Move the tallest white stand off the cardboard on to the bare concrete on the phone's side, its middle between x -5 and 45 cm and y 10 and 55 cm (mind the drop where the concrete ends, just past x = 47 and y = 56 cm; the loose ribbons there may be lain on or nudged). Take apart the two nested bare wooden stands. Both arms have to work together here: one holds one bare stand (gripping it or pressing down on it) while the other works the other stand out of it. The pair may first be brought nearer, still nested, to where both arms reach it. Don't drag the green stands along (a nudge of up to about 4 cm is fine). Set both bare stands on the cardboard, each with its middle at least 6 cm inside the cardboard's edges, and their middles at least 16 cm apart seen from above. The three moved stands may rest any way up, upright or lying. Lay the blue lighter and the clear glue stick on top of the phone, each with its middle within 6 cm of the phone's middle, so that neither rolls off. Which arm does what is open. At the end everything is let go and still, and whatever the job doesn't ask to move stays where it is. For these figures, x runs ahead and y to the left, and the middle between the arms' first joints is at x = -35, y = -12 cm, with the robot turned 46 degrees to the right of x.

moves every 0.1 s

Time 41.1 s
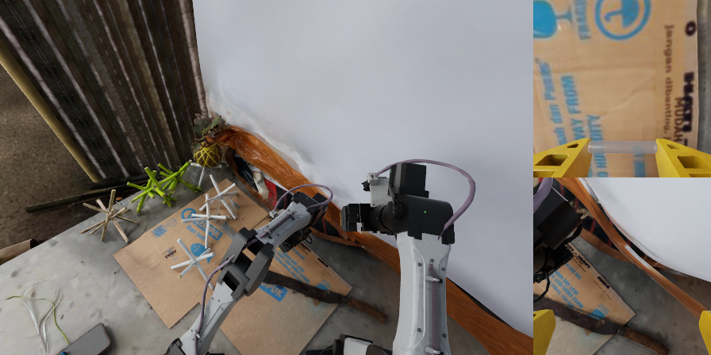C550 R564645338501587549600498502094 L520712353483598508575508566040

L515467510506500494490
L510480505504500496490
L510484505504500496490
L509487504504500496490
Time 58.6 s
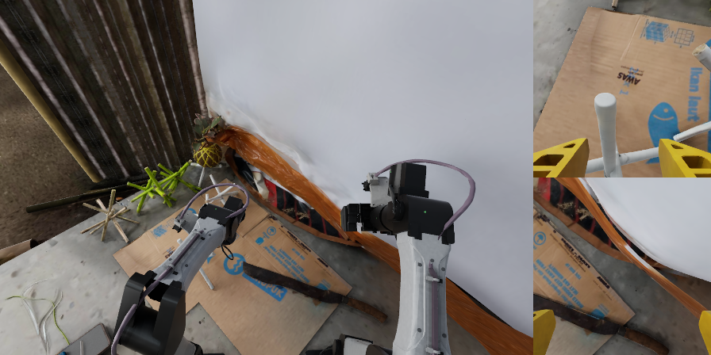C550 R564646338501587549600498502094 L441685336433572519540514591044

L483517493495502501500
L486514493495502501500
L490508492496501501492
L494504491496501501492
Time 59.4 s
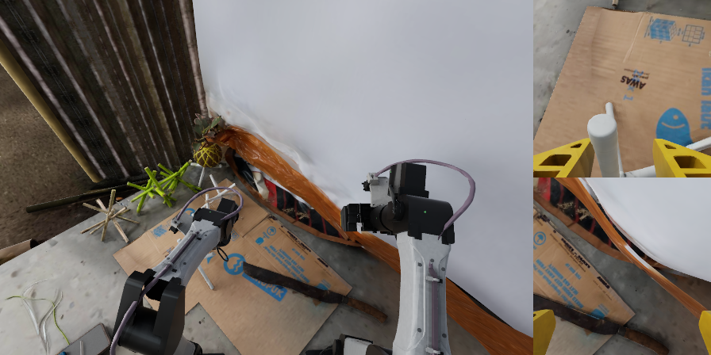C550 R564646338501587549600498502094 L438689336433572517542518589037

L497502493499499500495
L498500495500499500495
L499499497
hold
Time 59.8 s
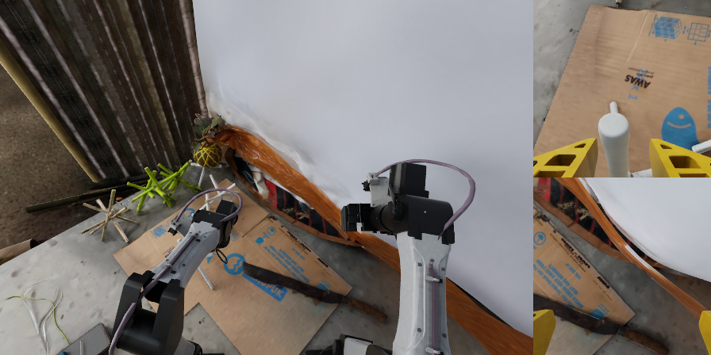C550 R564646338501587549600498502094 L437689335433572517542518589033

hold
hold
hold
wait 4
L500500500500500500492
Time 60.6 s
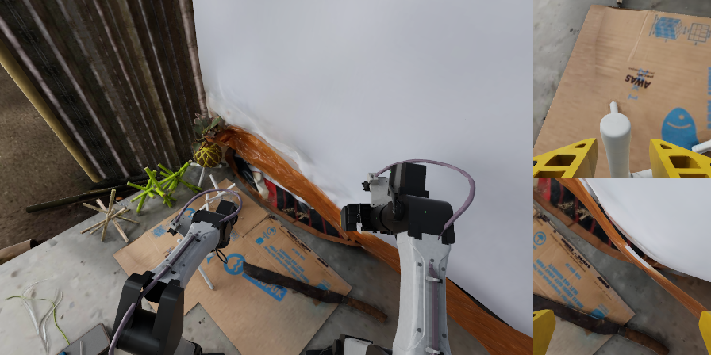C550 R564646338501587549600498502094 L437689335433572517541518589031

L500500500500500500492
hold
hold
hold
hold
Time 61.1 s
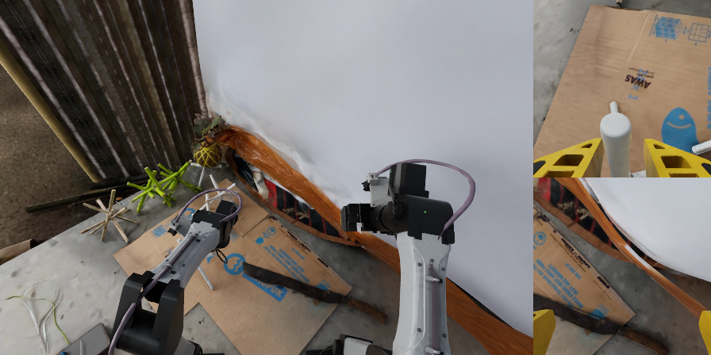C550 R564646338501587549600498502094 L437689335433572517541518589025

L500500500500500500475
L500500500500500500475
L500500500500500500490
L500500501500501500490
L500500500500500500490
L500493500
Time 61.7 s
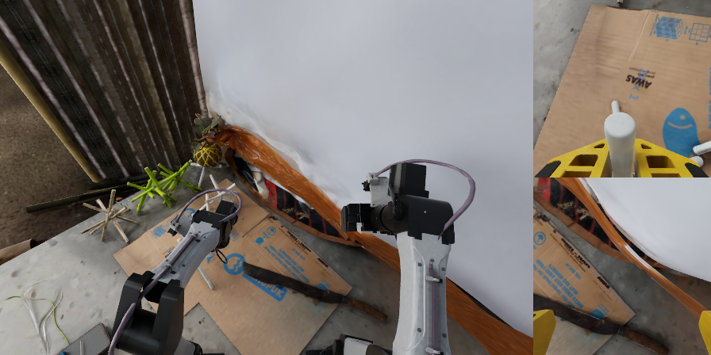C550 R564646338501587549600498502094 L437689335433572516541518589011

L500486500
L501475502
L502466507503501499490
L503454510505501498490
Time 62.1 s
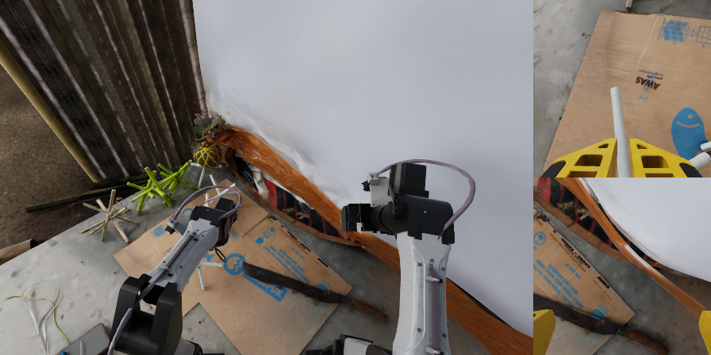C550 R564646338501587549600498502094 L436682333432572514541521589006

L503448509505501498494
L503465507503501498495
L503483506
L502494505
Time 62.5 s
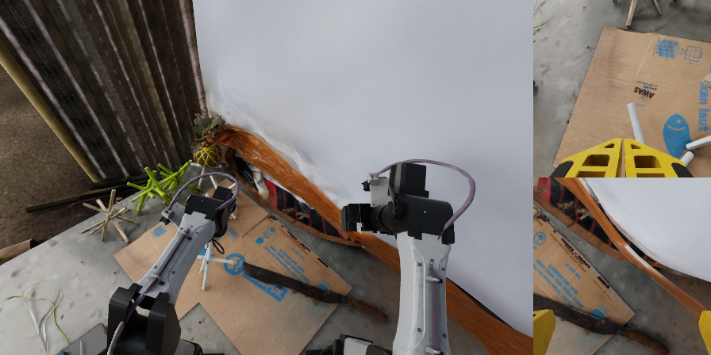C550 R564646338501587549600498502094 L436672334432572516541518590000

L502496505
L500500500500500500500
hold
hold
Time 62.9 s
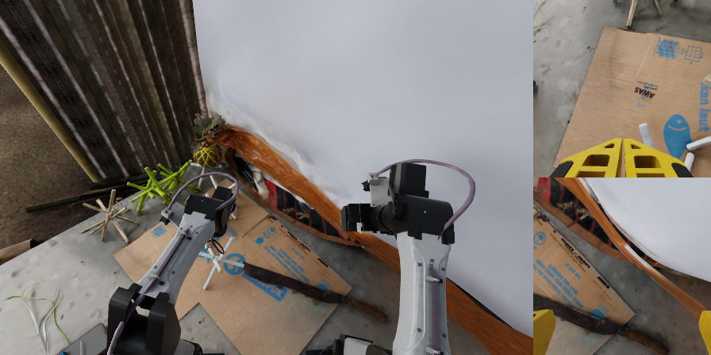C550 R564646338501587549600498502094 L436672334432572516540518590000

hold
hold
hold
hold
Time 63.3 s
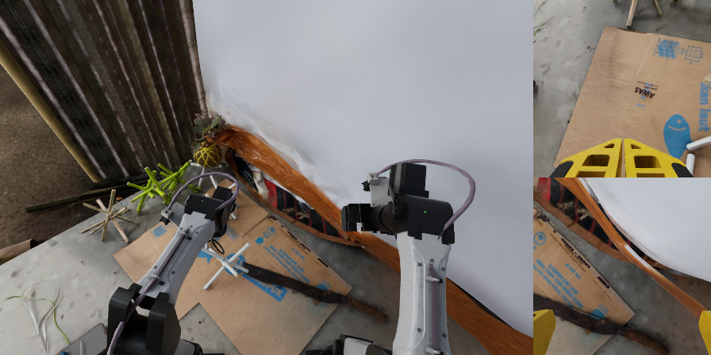C550 R564646338501587549600498502094 L436672334432572516540518590000

L515504498503498497500
L529508496505497494500
L527508497505497494500
L533512497507495492522
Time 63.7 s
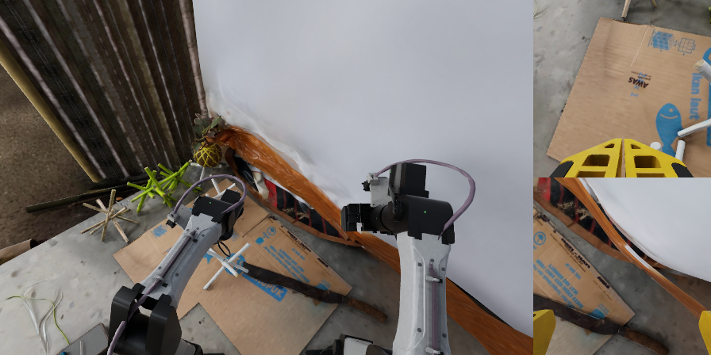C550 R564646338501587549600498502094 L442673333434573518540513591003

L537515496508494490522
L539516495507494490514
L538523495506493490519
L535528496506492491519
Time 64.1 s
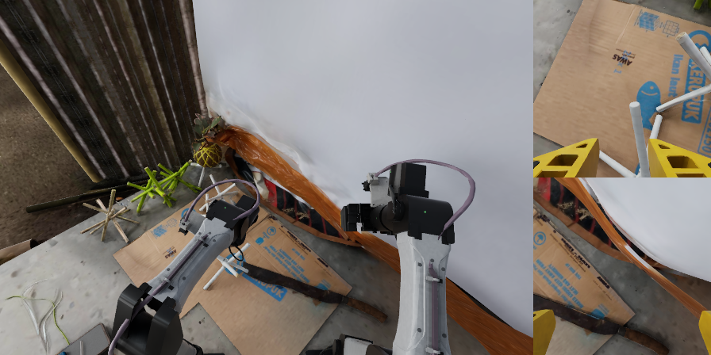C550 R564646338501587549600498502094 L453676332440577523537501593035

L533530496505493491509
L524524497503494493500
L516524498501495495500
L511525500501496497500
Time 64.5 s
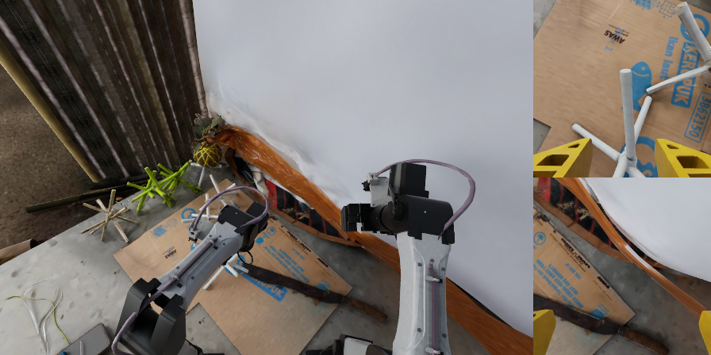C550 R564646338501587549600498502094 L459681332444579525532493595039

L509527500499498498500
L508524499499499498500
L508521499
L507519498498499499500
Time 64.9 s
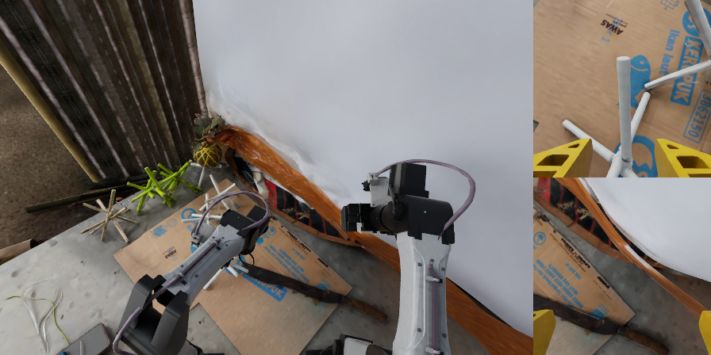C550 R564646338501587549600498502094 L460685332445580525529490595039

L507519499
L507519499498500499500
L507519499
L507516498
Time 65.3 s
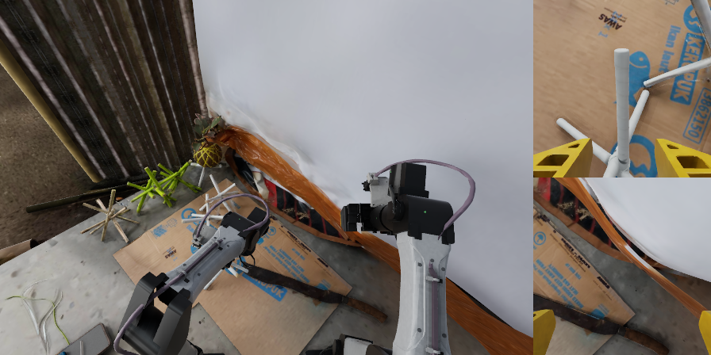C550 R564646338501587549600498502094 L460688333446580526528489595039

L506513497
L506512497
L506511498
L506511498
L506511498
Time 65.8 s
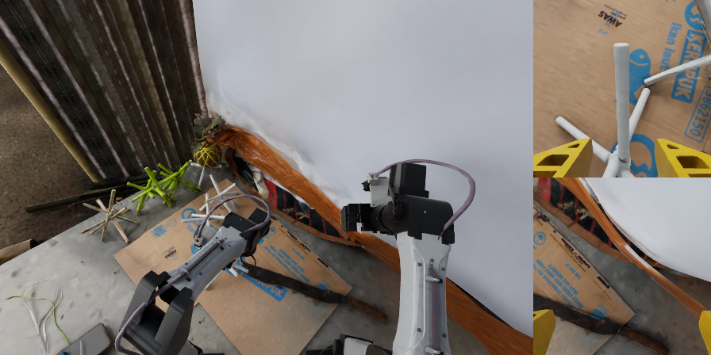C550 R564646338501587549600498502094 L461689333446580525529490595039

L504509498
L502505498
L501502499
hold
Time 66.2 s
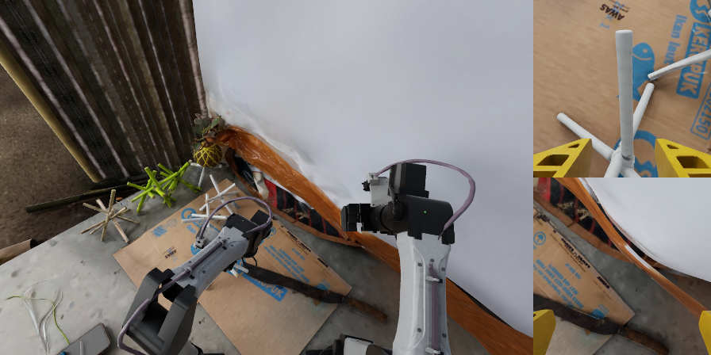C550 R564646338501587549600498502094 L462691332446581524529491595039

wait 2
L496508503500499499500
L492515506
L489518505
L489513503
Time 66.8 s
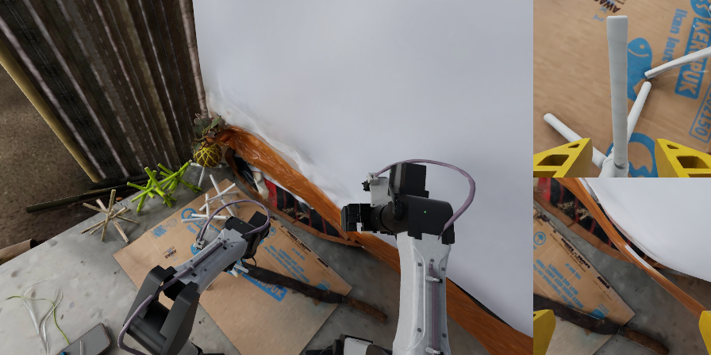C550 R564646338501587549600498502094 L461696334448581525528489595039

L489509502
L490508503499500501500
L489508503
L490507503
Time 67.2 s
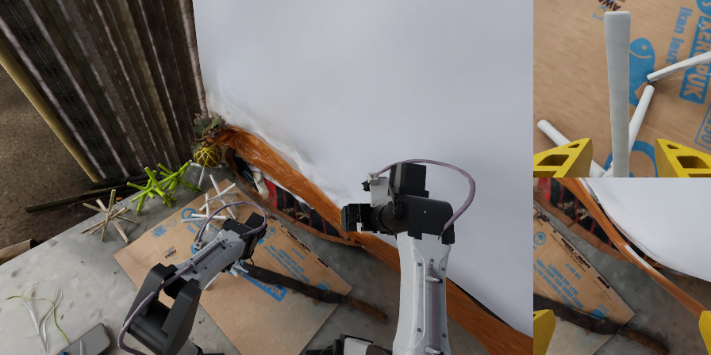C550 R564646338501587549600498502094 L460699335448581525528489595039

L491505502
L491505502
L491505502
L490506503
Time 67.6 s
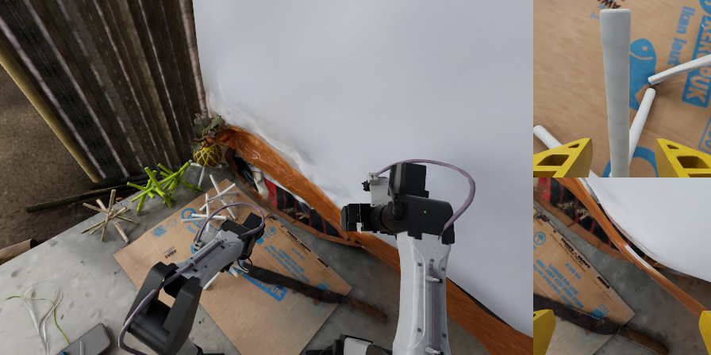C550 R564646338501587549600498502094 L459701335448581525528489595039

L491504502499500501495
L493501501499500501495
L494500500
L495499501
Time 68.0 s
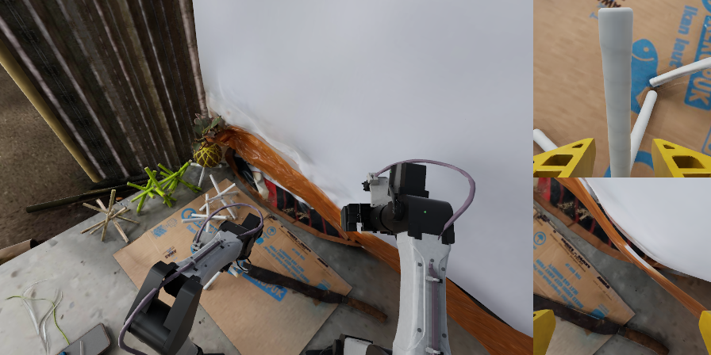C550 R564646338501587549600498502094 L458702335448581525528489595035

L495499501
L495498501
L496498501499500501494
L497498501500500501494
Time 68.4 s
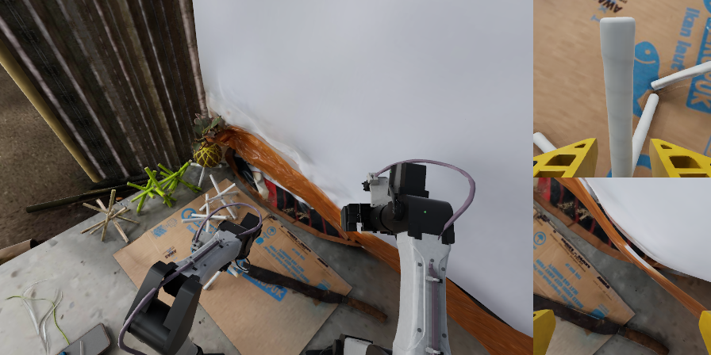C550 R564646338501587549600498502094 L457702335447581524528490595031

L498498501
hold
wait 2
L500499501501500500494
L500499501501500500494
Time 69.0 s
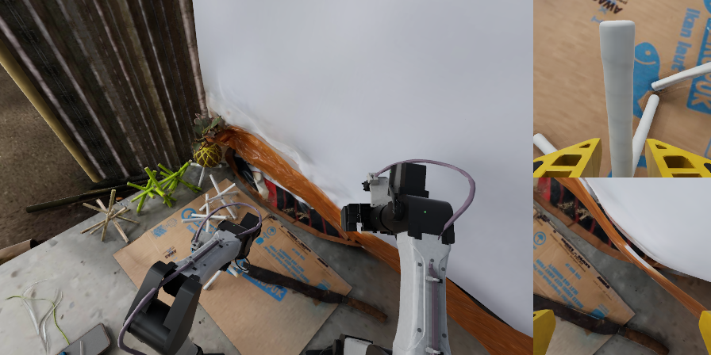C550 R564646338501587549600498502094 L457702336447581524528490595026

hold
hold
hold
hold
L500499500500500500476
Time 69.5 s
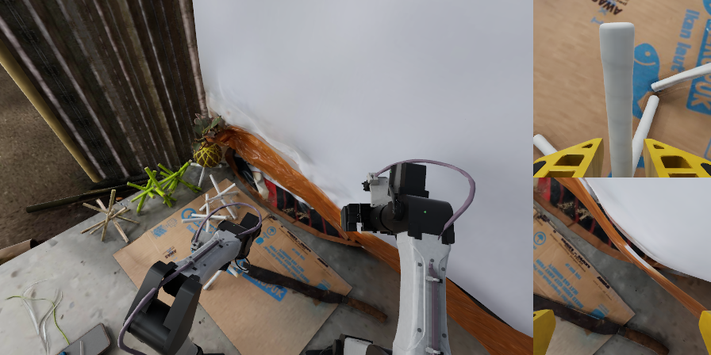C550 R564646338501587549600498502094 L457702336447581524528490595017

L500499500500500500476
L500499500500500500491
L500499500500500500491
L500499500500500500491
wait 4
L500494500
L501489499
L501480498
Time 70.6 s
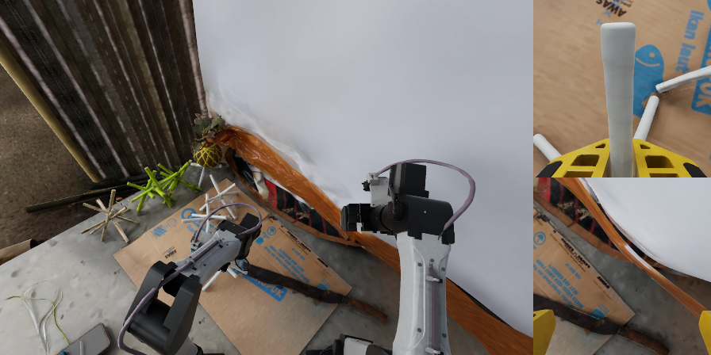C550 R564646338501587549600498502094 L456701334446581522528493596010

L502471500
L503462501504500497491
L504458500504500497491
L504470501504500498491
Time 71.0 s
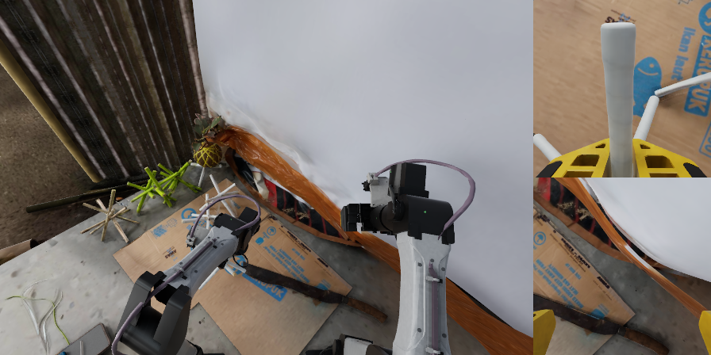C550 R564646338501587549600498502094 L455691333446581522528492596010

L505484503504500498491
L504494502
L503496501
L503496501
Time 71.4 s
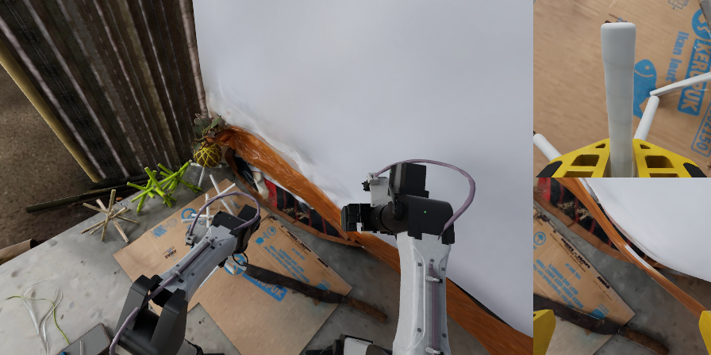C550 R564646338501587549600498502094 L456689333446581523528491596010

L503496501
L503496501
L502497501
L502498501
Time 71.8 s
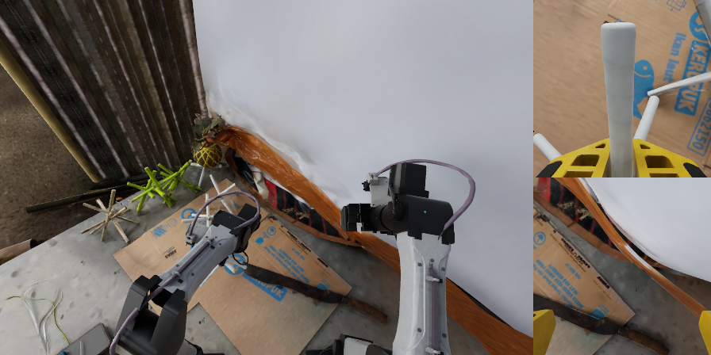C550 R564646338501587549600498502094 L456688334447581524527490596010

hold
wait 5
L485500497500502500491
L470500495500504500491
L462502491498506501491
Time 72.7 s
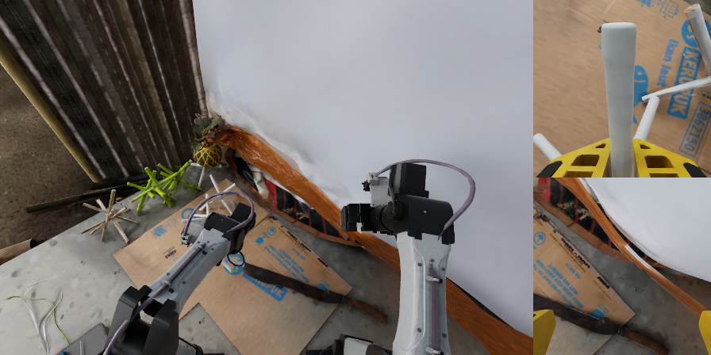C550 R564646338501587549600498502094 L452686334449581529528484595010

L456506488495508503491
L456510488493510503491
L454511486492510503491
L467512488491510502491
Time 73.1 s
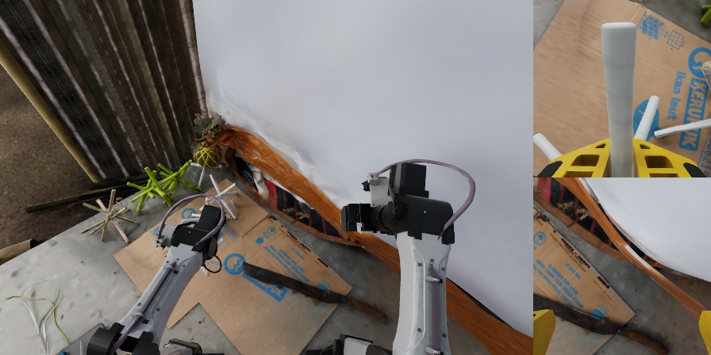C550 R564646338501587549600498502094 L437684332448579533532482593010

L469512488491511502491
L467513489492511501491
L460512487492511501491
L471512489492511501491
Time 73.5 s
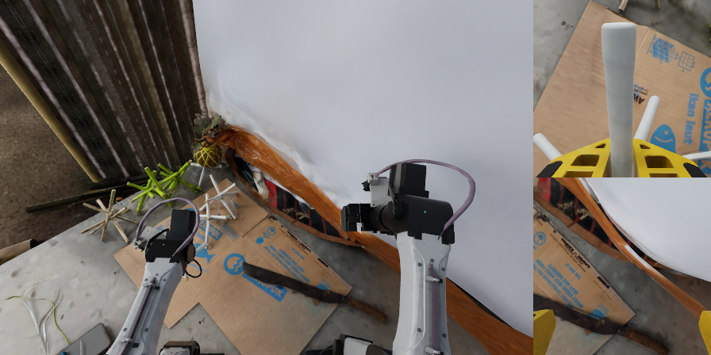C550 R564646338501587549600498502094 L425683329448578535536483592010

L473512489491513500491
L470512489492513499491
L464511488493513499491
L476512491494513499491
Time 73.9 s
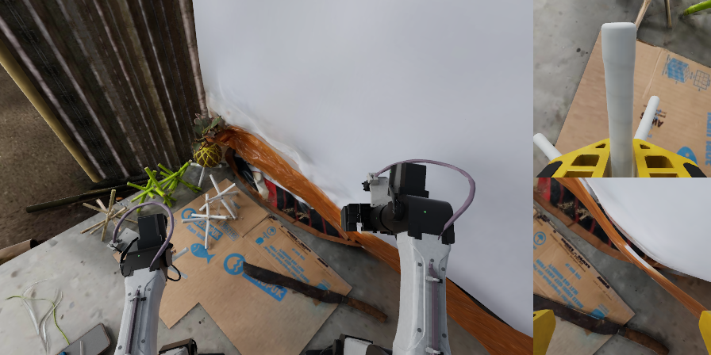C550 R564646338501587549600498502094 L412682326449578536541486590010

L477513492494514498491
L474512492495514498491
L466510490495513498491
L478510493496513497491
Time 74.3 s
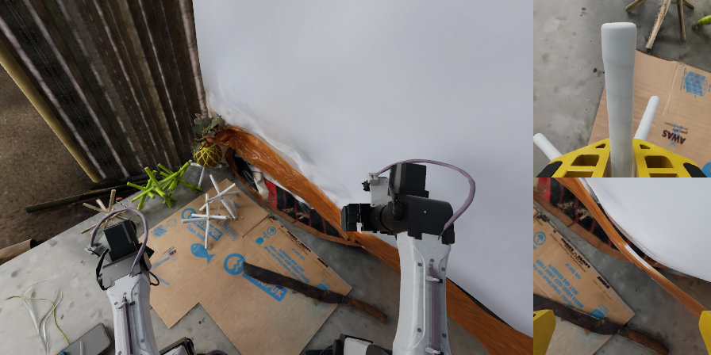C550 R564646338501587549600498502094 L401681321450578537546488588010

L478509496497514497491
L473507498498514497491
L464504497499514498491
L473501502500513499491
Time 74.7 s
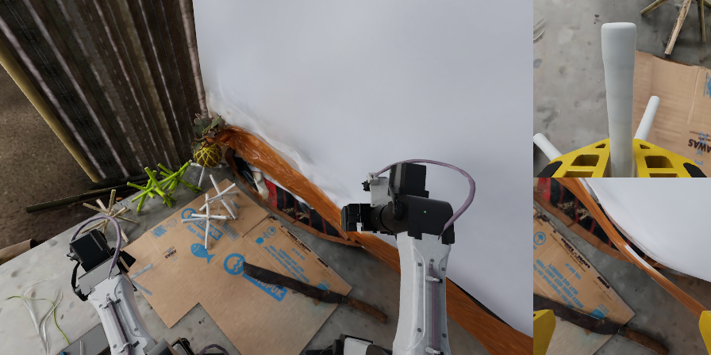C550 R564646338501587549600498502094 L390682317453580537551490586010

L473500502501514499491
L469501501502514498491
L461502498502513498491
L472503501502513499491
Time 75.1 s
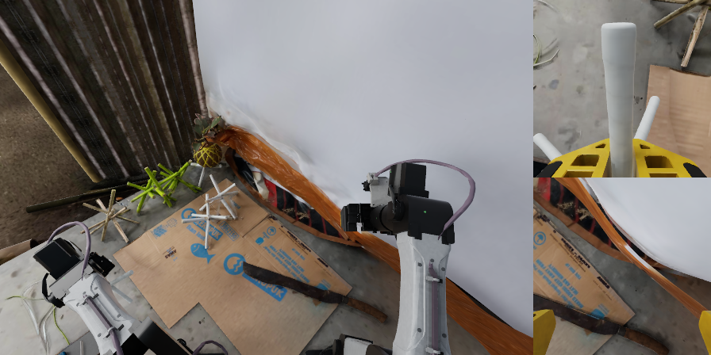C550 R564646338501587549600498502094 L379682314457581539556490582010

L472503502502513499491
L468504500502513499491
L460506496502513499491
L471507498502512499491
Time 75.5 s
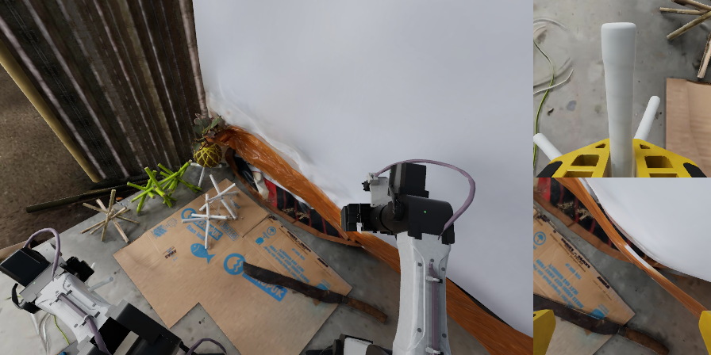C550 R564646338501587549600498502094 L367683311459581541561491578010

L472508499503512499491
L469509498503512498491
L461512495503512498491
L471512497503511498491
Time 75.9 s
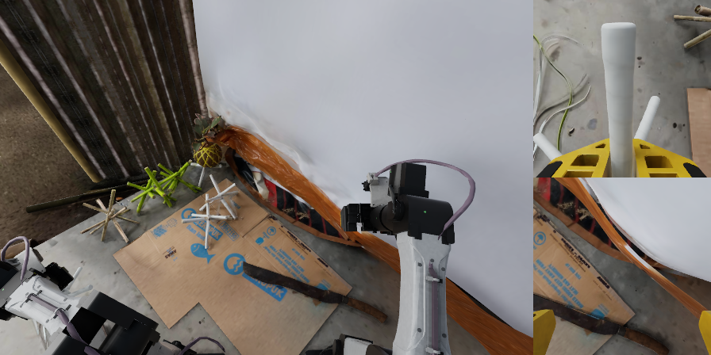C550 R564646338501587549600498502094 L356684309462582544566491574010

L472513498503511498491
L470513497503511498491
L461515494503511499491
L472516495503510498491
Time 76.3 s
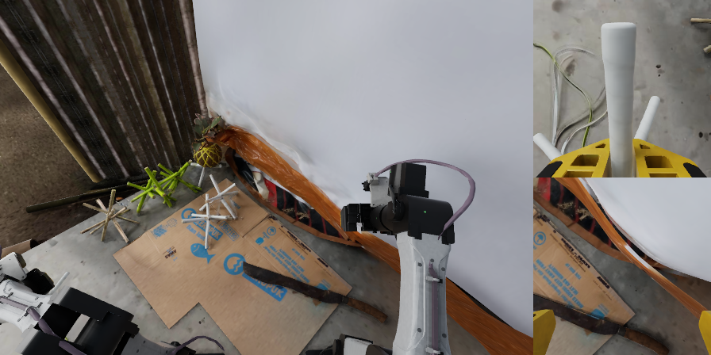C550 R564646338501587549600498502094 L345687306466582545571491570010

L472518496504510498491
L469518497504511499491
L462520495504511499491
L472520495504509498491
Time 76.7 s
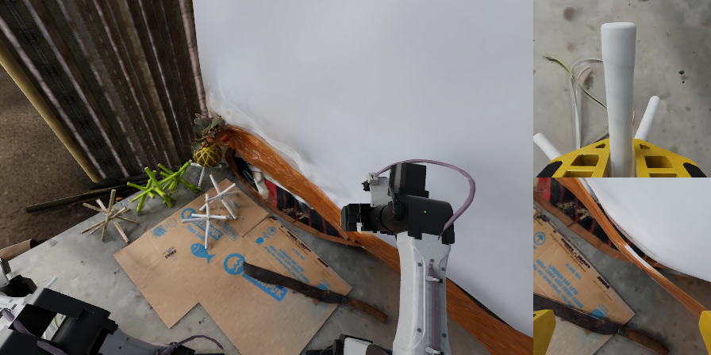C550 R564646338501587549600498502094 L334691303470583547576491565010

L473522495504509499491
L470522495505510499491
L469523496505510499491
L474527495505508498491
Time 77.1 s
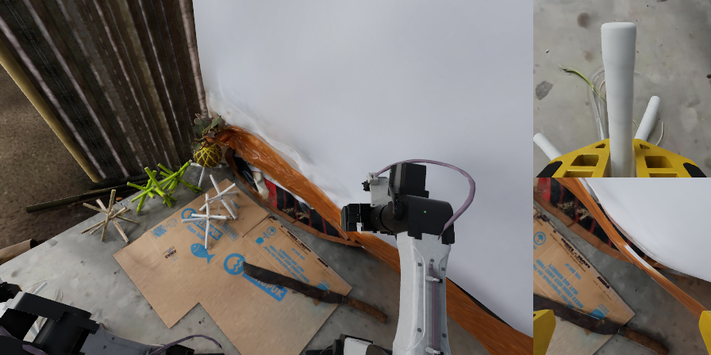C550 R564646338501587549600498502094 L324696301473583549579491560010

L478527496505507498491
L484524498505506499491
L488523499505504499491
L495518499505503498491
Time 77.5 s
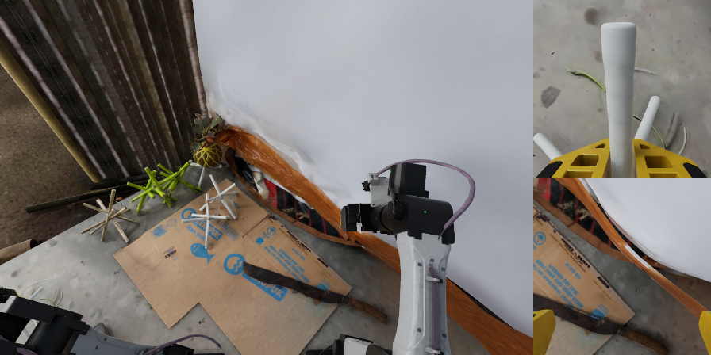C550 R564646338501587549600498502094 L320701300475583549581491558010

L496514500505503498491
L496510500505503499491
L497510500505502498491
L499512500505502498531
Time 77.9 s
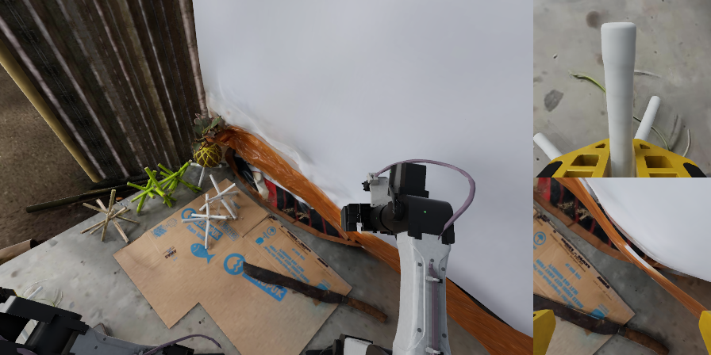C550 R564646338501587549600498502094 L319700300474583550582491557014

L500513499505502497531
L500513499504502497521
L500509500503501498500
L500503502
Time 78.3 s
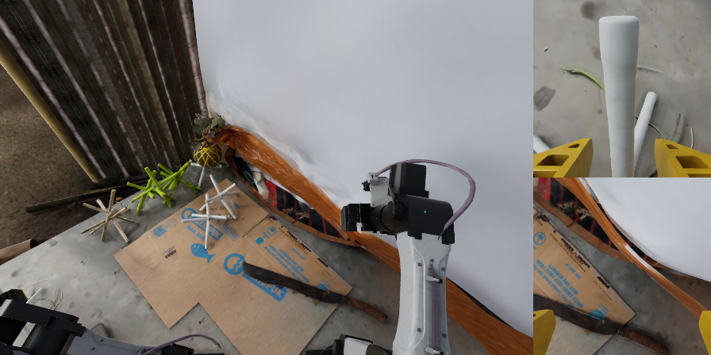C550 R564646338501587549600498502094 L319704300477582553582487556039

L500498502
L501488497
L504480491
L506466484
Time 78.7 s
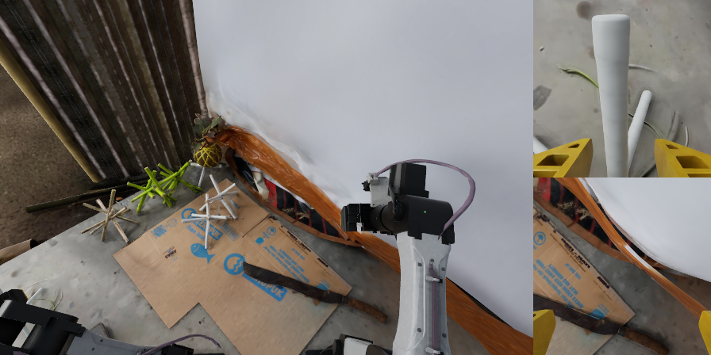C550 R564646338501587549600498502094 L320703299480582554582484555039

L506452478
L502455484500500505500
L499462492500500508500
L500472499500501506500
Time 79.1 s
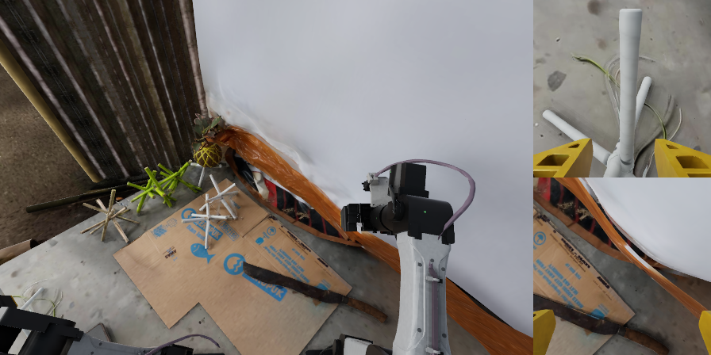C550 R564646338501587549600498502094 L321697294479582554581484556039

L502478501500501504500
L502480501500501504500
L502482501500500504500
L502483500500500503500
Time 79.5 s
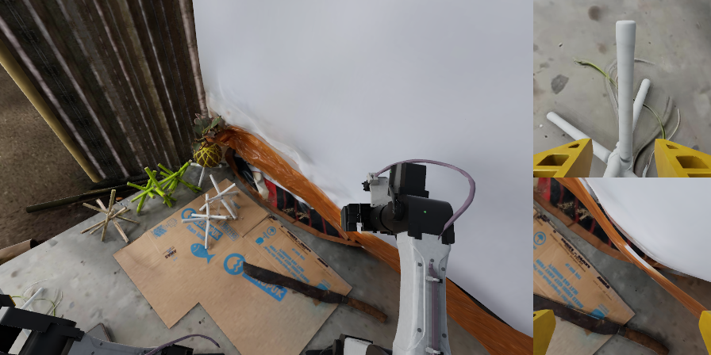C550 R564646338501587549600498502094 L321694294478581554582486555039

L503487500
L502496500
L501502501
L501504500
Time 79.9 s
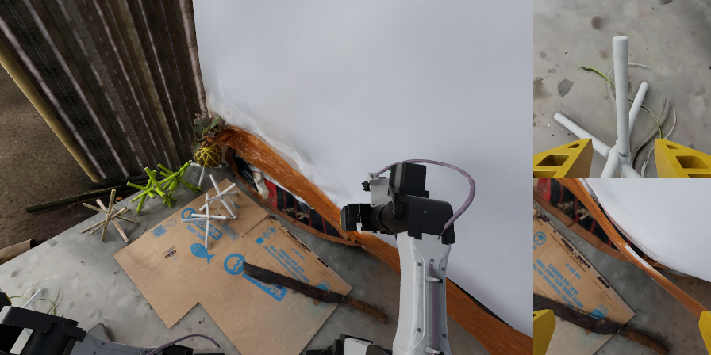C550 R564646338501587549600498502094 L321691294476581554583487555039

L501504500
L500504500
L500504500
L500504500
L500504500
L500503500
L500503500
L500503500
L512501509504497495500
L523498519509494490500
L522496518509494491500
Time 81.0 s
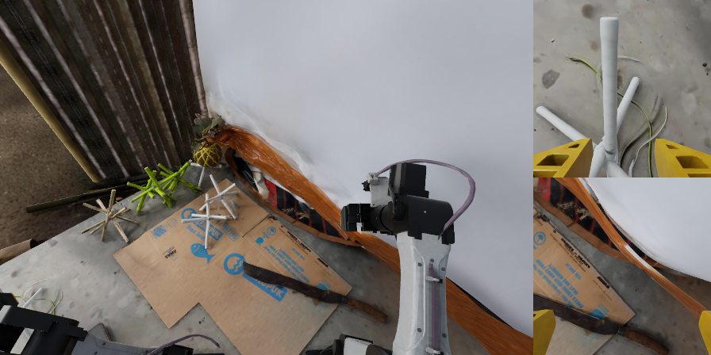C550 R564646338501587549600498502094 L325694295480581555579480557039

L523485527513492492500
L526479533516491492500
L523482527514493492500
L524486530516492490500
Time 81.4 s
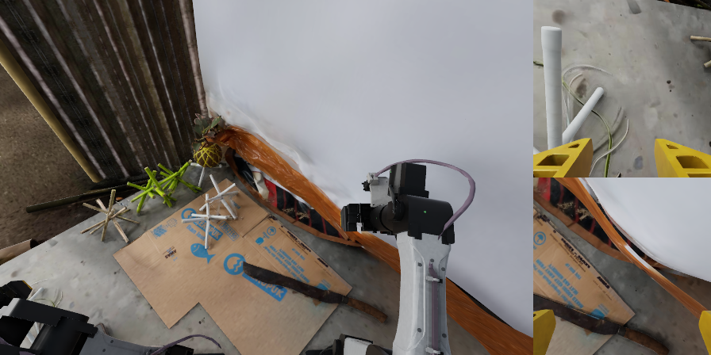C550 R564646338501587549600498502094 L331691303481575563573468560039

L525491533518490489500
L524493526514492489500
L527493530515492487500
L526494532517491488500
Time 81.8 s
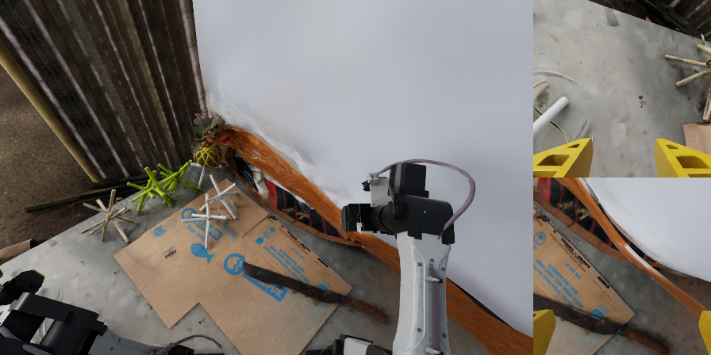C550 R564646338501587549600498502094 L336692311480567572565454560039

L524495526514492489500
L527498529514493485500
L525499532515492485500
L523499527513493486500
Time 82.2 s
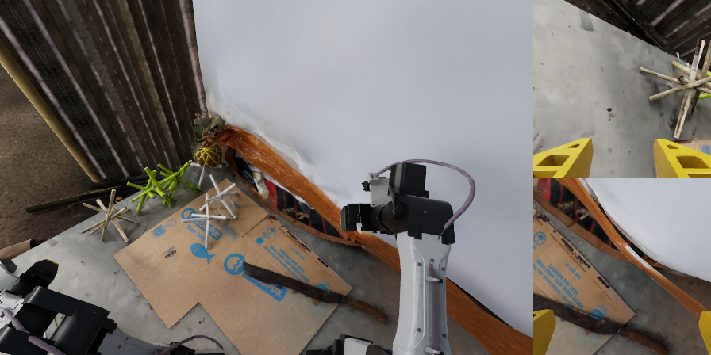C550 R564646338501587549600498502094 L342694320480558579556440558039

L524502531514494483500
L521502535515493483500
L519502530512495485500
L519505531513495482500
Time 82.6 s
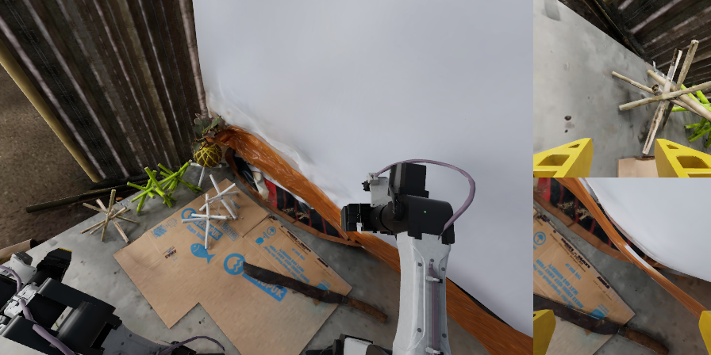C550 R564646338501587549600498502094 L346695331481548586546427551039

L513506531513494484500
L513510529512495483500
L513519526509496481500
L510524520506496483500
